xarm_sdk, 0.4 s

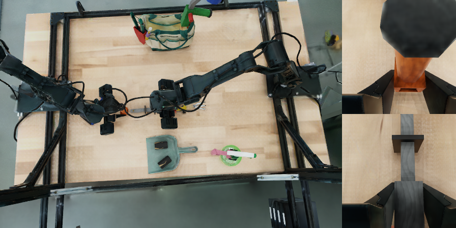R -84 47 28, -1 49 -87, 100 1 0, 26. L -84 193 26, 3 -70 -71, -100 -2 -2, 26. Camera -319 11 986, 22 -1 -98, -6 -100 -1
right.set_servo_cartesian([-83.5, 46.7, 28.0, -180.0, -29.7, 90.7])
right.set_gripper_position(276)
left.set_servo_cartesian([-84.5, 193.3, 26.1, -178.6, -44.9, -89.6])
left.set_gripper_position(277)

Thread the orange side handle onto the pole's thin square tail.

right.set_servo_cartesian([-83.7, 46.5, 27.9, -180.0, -29.6, 90.7])
right.set_gripper_position(0)
left.set_servo_cartesian([-85.5, 176.1, 25.8, -178.8, -45.3, -89.5])
left.set_gripper_position(0)
